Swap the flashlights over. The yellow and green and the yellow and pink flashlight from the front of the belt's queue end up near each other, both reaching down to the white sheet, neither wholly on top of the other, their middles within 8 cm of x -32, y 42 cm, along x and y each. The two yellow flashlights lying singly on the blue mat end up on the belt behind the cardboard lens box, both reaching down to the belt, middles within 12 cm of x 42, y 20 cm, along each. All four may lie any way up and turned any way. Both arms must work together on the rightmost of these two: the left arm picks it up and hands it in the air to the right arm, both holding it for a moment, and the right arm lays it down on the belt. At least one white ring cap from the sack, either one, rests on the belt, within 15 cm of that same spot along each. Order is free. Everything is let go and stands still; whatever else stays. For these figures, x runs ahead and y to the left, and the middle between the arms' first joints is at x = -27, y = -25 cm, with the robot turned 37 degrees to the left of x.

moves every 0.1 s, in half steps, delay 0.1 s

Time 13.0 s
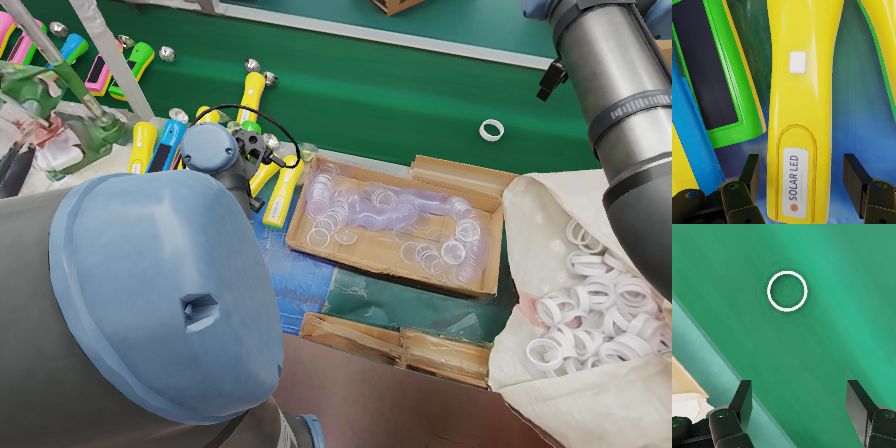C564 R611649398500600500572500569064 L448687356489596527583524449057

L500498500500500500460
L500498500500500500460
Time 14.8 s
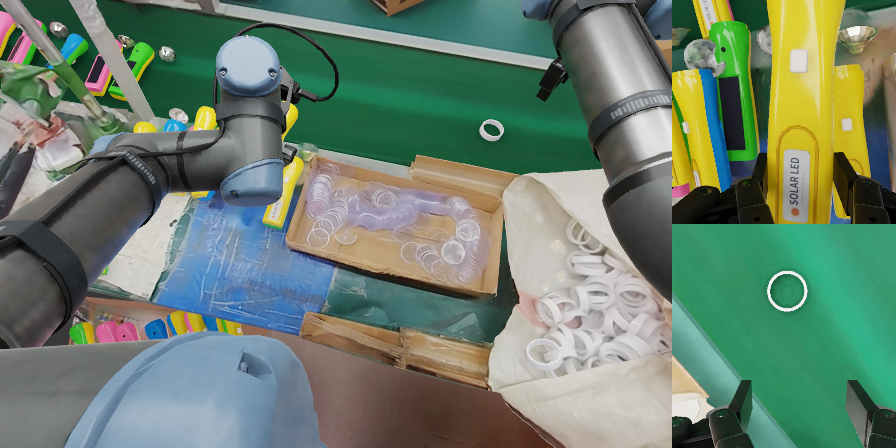C564 R611649398500600500572500569064 L471659367485596524594521474045

L634502564498452494490
L634502564501452496490
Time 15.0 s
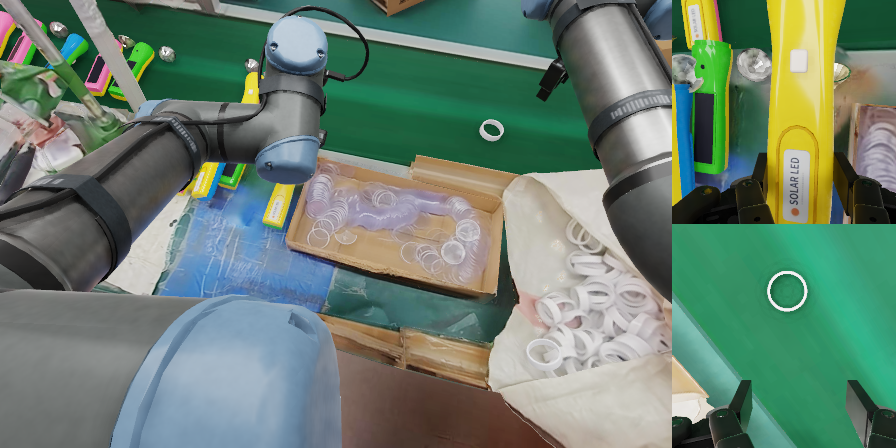C564 R611649398500600500572500569064 L483659373483596521597520488045

L636502564501452496490
L635504562501452496490
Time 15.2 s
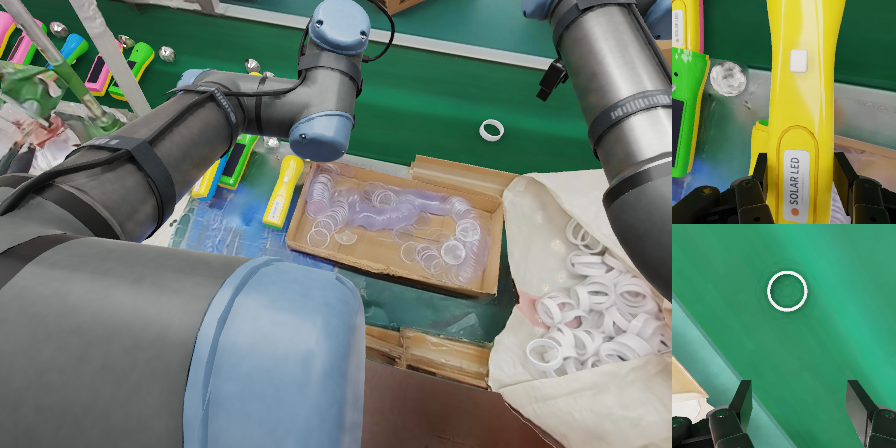C564 R611649398500600500572500569064 L495659378481596519598518504045

L636504564500452494490
L633504563500454494490
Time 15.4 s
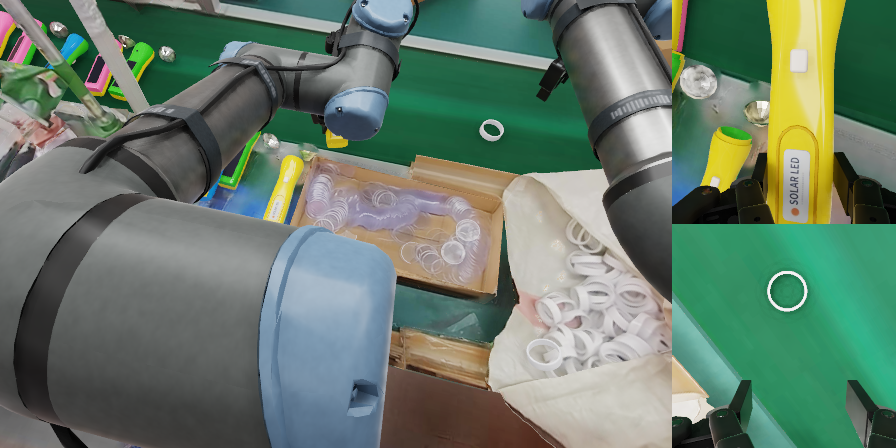C564 R611649398500600500572500569064 L508659384481597516597516519045

L634506564499454496490
L633506563499454496490
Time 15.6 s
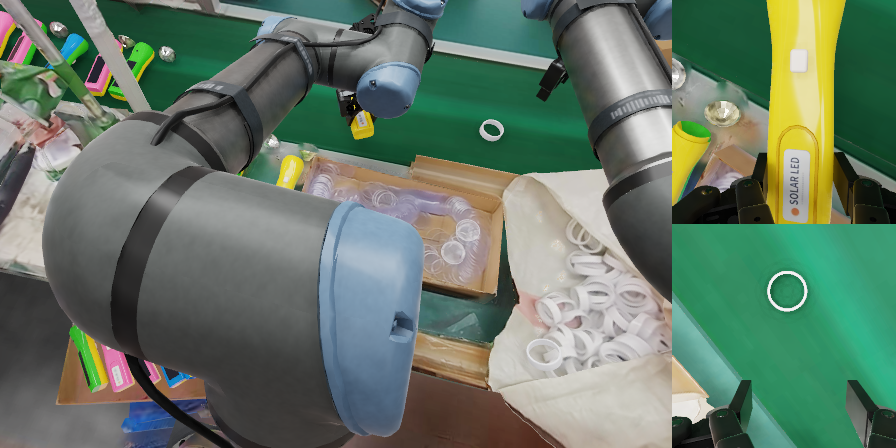C564 R611649398500600500572500569064 L520659390480597513593515532045

L628518560499454496490
L621530556501456496490
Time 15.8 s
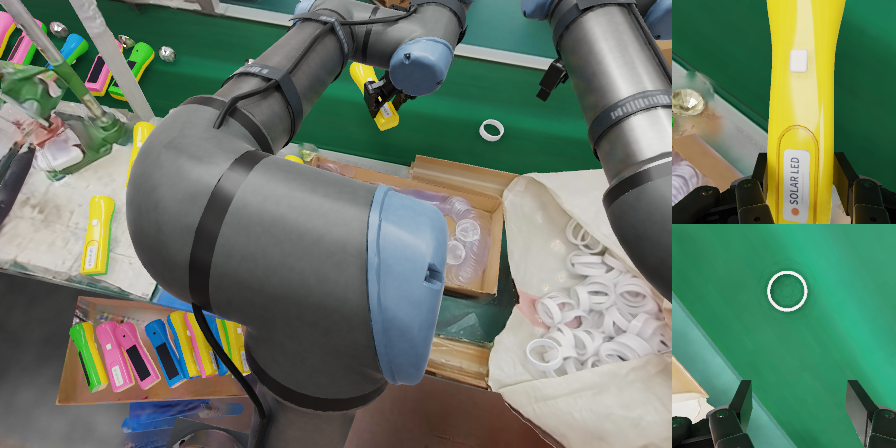C564 R611649398500600500572500569064 L532659396479597510588514546045

L596560543499466496490
L574582533499474498490
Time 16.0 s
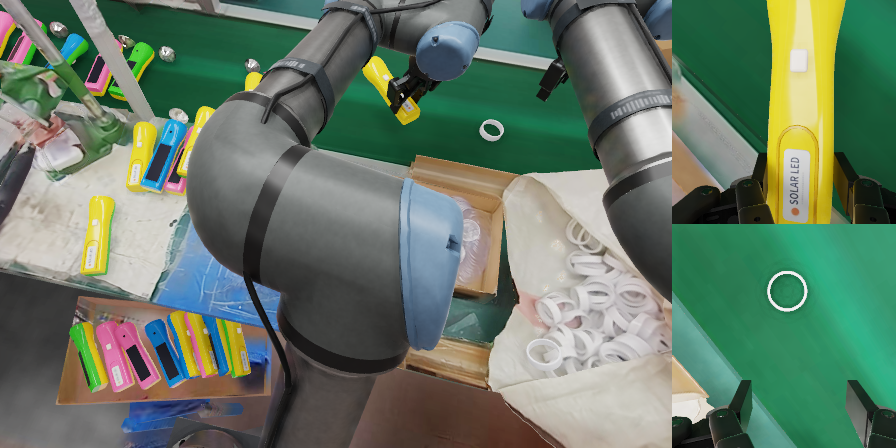C564 R611649398500600500572500569064 L542663401480598508581512557045

L534606514497488499490
L514608506
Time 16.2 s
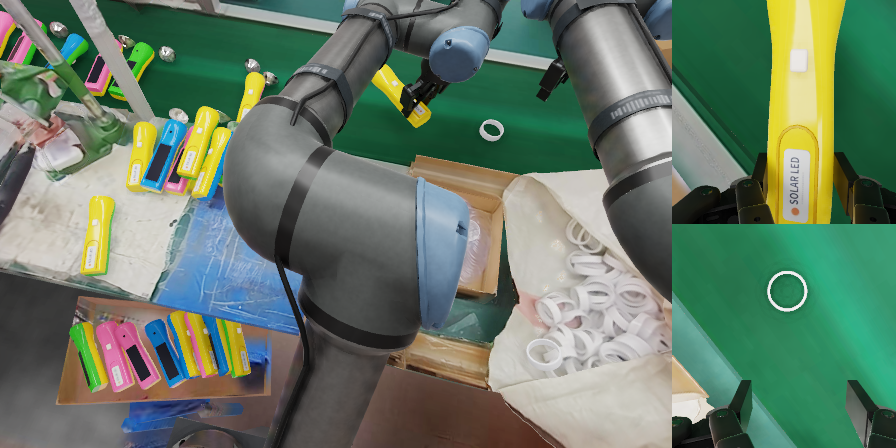C564 R611649398500600500572500569064 L547672403480598506578512561045

L499596498
L498580501
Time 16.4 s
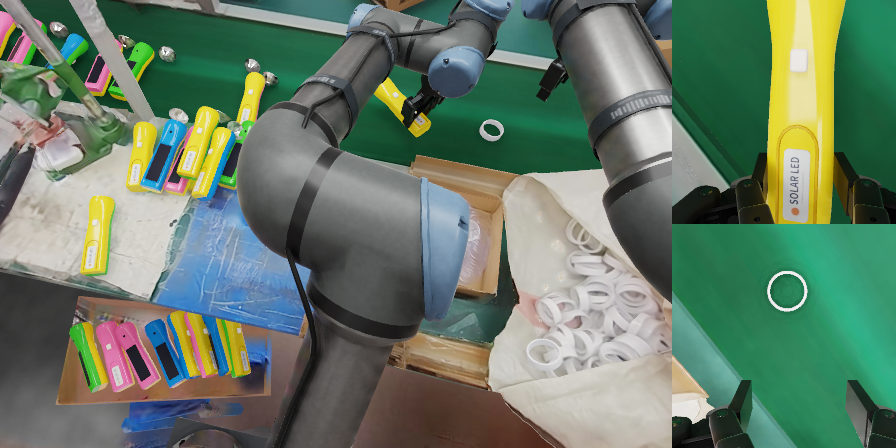C564 R611649398500600500572500569064 L547681403480598506578512561045

L498560501
L497550499
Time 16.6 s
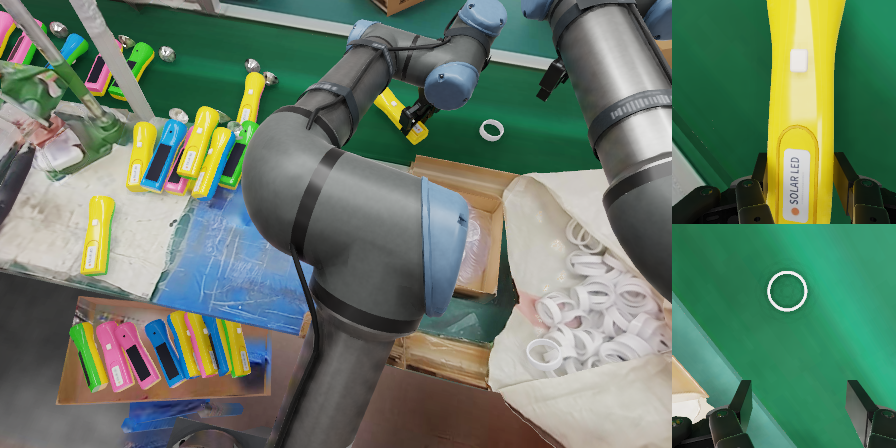C564 R611649398500600500572500569064 L547686403480598506578512561045

L499528498
L499516498
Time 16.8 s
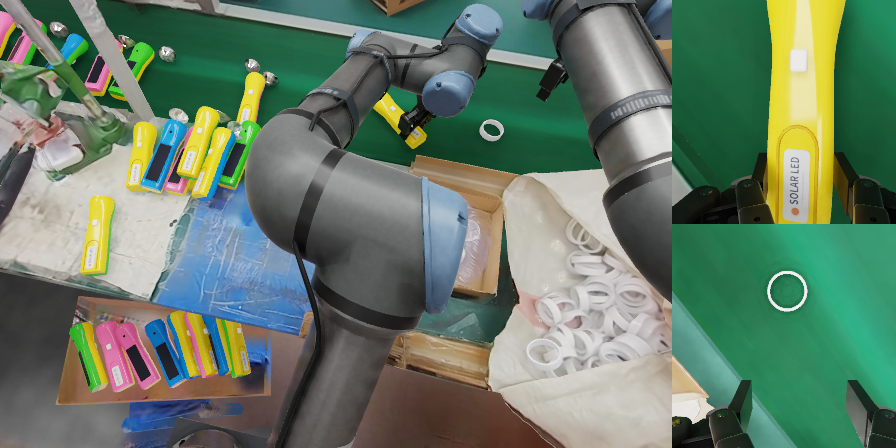C564 R611649398500600500572500569064 L547689403480598506578512561045

L500506500
L500506500
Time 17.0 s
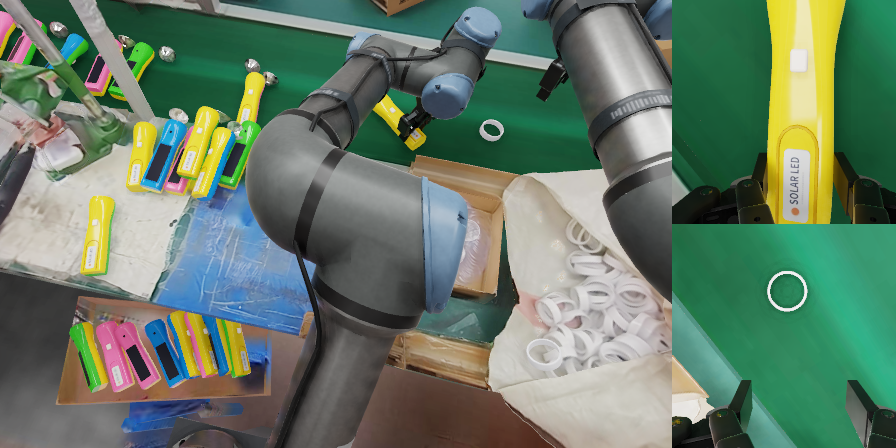C564 R611649398500600500572500569064 L547689403480598506578512561045

L500504500
L499504498
hold
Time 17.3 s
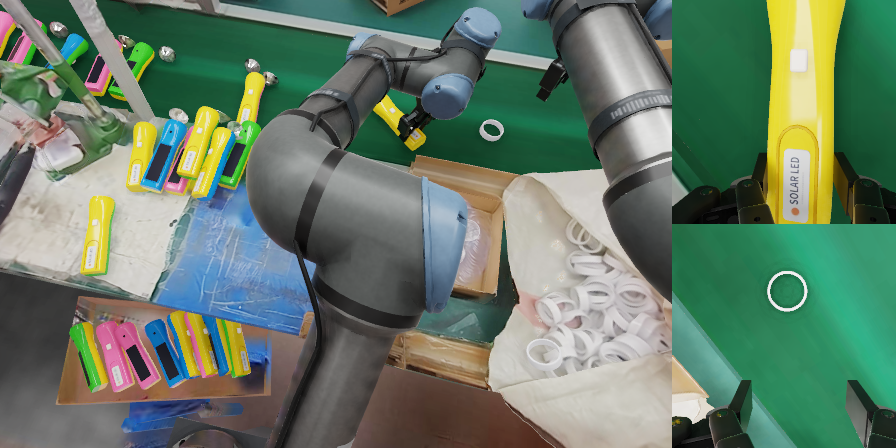C564 R611649398500600500572500569064 L547690403480598506578512561045

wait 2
L500500500500500500514
L500500500500500500514
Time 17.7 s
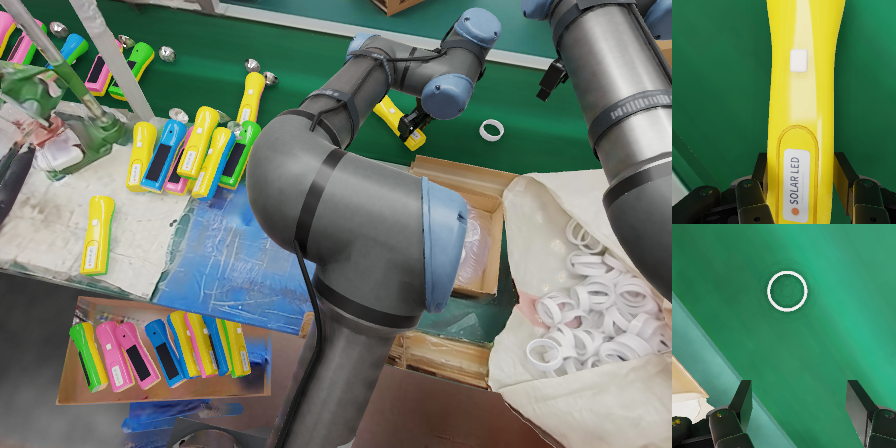C564 R611649398500600500572500569064 L547690403480598506578512561045

L500498500500500500514
L500498500500500500509
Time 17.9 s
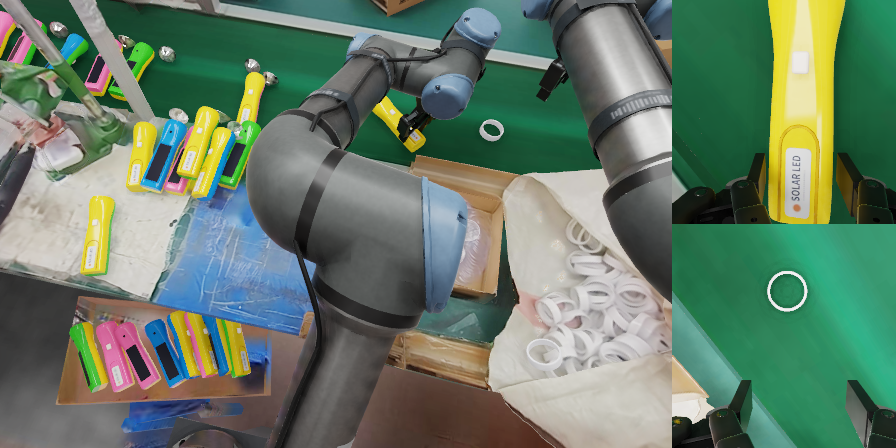C564 R611649398500600500572500569064 L547690403480598506578512561059

L500476500
L500456500
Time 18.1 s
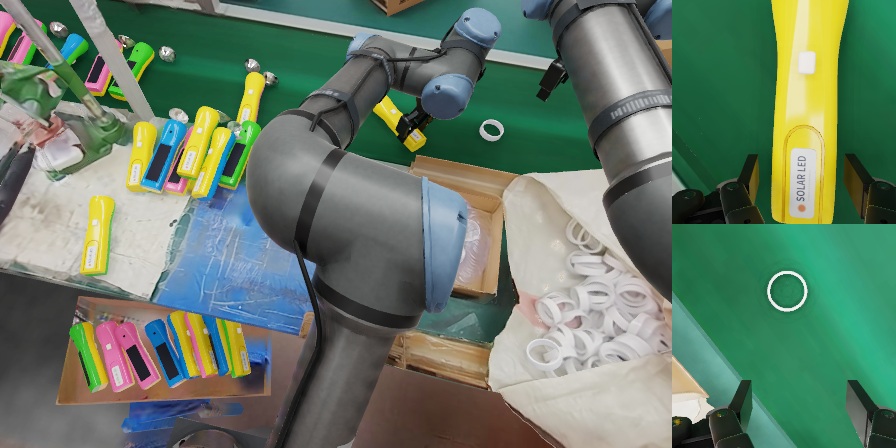C564 R611649398500600500572500569064 L547690402480598506578513561059

L501416502
L501392502
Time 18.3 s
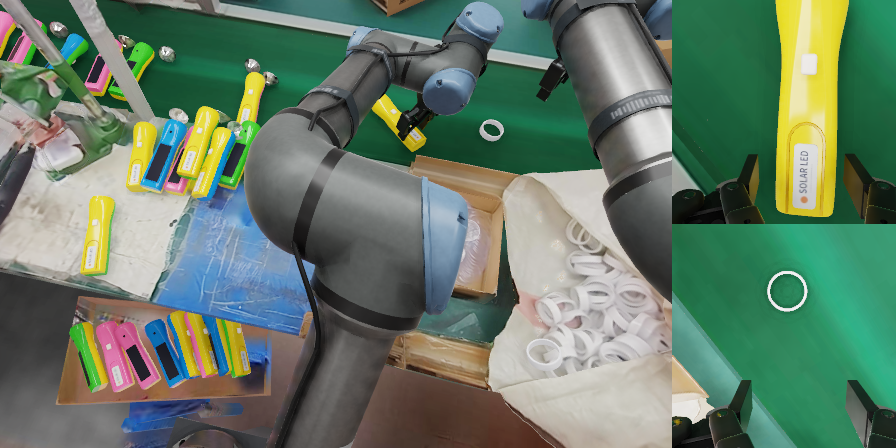C564 R611649398500600500572500569064 L547684402480598505578513561059

L489368497501504497500
L479360492501506496500
